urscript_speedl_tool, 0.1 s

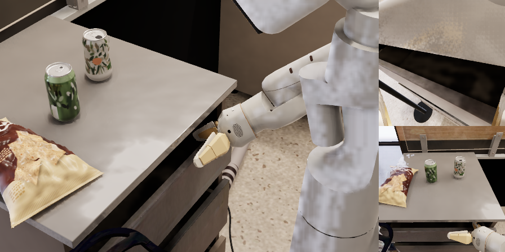R 2 883 1001, -88 45 -17, 0 34 94, 161. Camera 777, 0 63 78, 100 0 0

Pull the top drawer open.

speedl(in_tool([-0.033, -0.021, -0.024, 0.02, -0.11, 0.12]), a=5)
rq_move(0)
